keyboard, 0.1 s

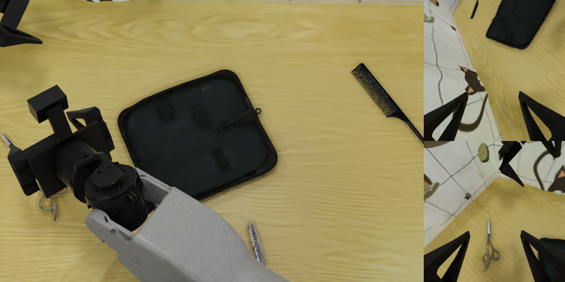R -235 866 317, -60 54 59, 78 21 59, 89. L -247 865 514, 69 73 2, -48 47 -74, 89. Camera 1003, 0 94 34, 100 0 0

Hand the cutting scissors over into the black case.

R> a9 f6 s5 q1 l2 x1
